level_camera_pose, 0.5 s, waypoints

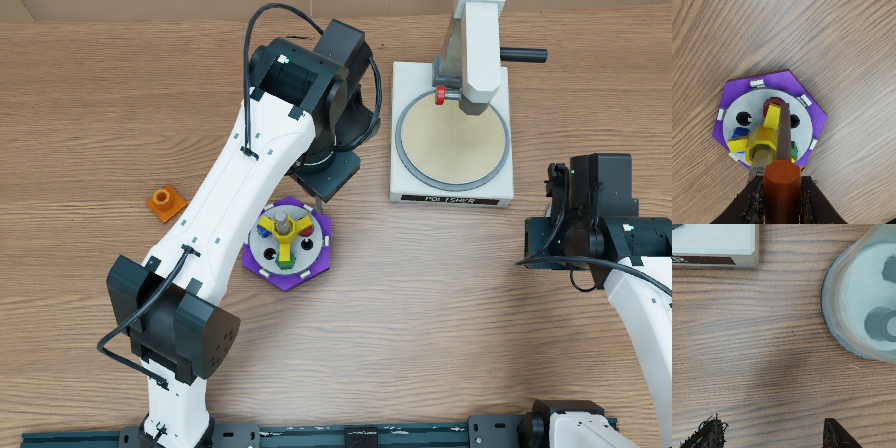R 304 779 246, 3 95 31, 100 -2 -3, 42. L -22 698 307, 4 100 3, 74 -1 -68, 14. Camera 903, 1 94 33, 100 -1 0
R576695311503595531600498497042 L495674327504600503574499432014

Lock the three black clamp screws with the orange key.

L486676334502600505599498514000
